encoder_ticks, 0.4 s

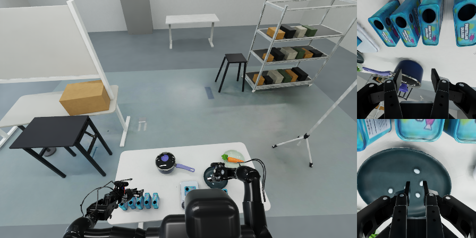R joints 96 -11 -51 74 -8 19 -22, 401 -194 65, 17 1 -98, 1 100 1, 24. L joints -105 85 56 -102 78 -13 -18, 317 357 176, 48 -39 -79, 29 92 -27, 56. Camera -77 63 1296, 69 0 -73, -3 -100 -3
3142,1928,1465,2884,1951,2268,1800,24,859,3019,2689,889,2935,1899,1843,56

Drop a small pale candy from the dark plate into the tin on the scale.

3074,1964,1461,2820,1942,2254,1810,25,859,3019,2689,889,2935,1899,1843,56
